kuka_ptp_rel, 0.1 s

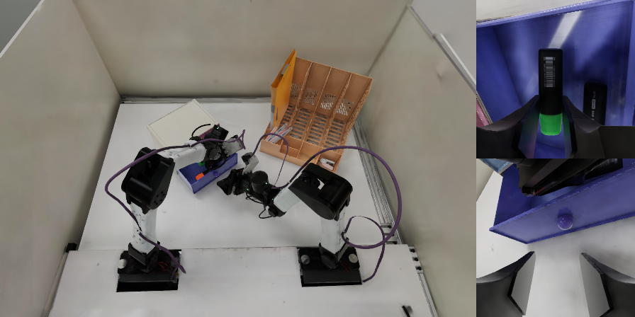R joints 47 112 34 62 -1 36, 287 50 61, 63 73 -27, 51 -64 -57, 50. L joints -32 115 76 -23 -10 36, 404 112 43, 49 -11 -87, -81 -44 -40, 27. Camera -171 22 969, 52 -2 -85, -2 -100 1

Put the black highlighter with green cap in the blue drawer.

L: GRIP(0.0)
